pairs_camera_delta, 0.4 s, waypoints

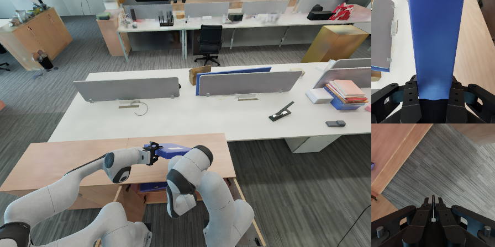R -12 582 1113, 7 71 70, 68 48 -55, 1. L -160 175 938, 57 3 82, -5 100 0, 35. Camera 1558, -2 -62 -78

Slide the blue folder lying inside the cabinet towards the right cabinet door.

R: position x=-24 y=+38 z=+53 rotation rx=+7.9 ry=-3.7 rz=-5.6 grip=-1 | L: position x=-20 y=-13 z=+16 rotation rx=-0.6 ry=+2.5 rz=+0.4 grip=-35
